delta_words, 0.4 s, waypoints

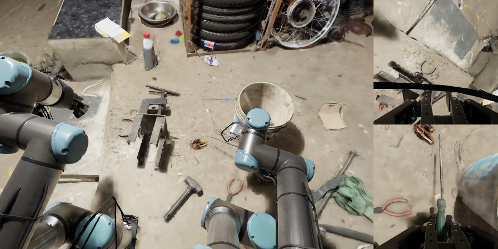R 286 825 415, 19 97 12, 55 -21 81, 23. L -361 553 462, 1 87 49, -61 -39 69, 30. Camera 989, 1 83 56, 100 -1 0

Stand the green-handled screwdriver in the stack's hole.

R right 50 up 90 near 94 tipnear 8 ccw 7 tipright 15 close 22 L right 0 close 1
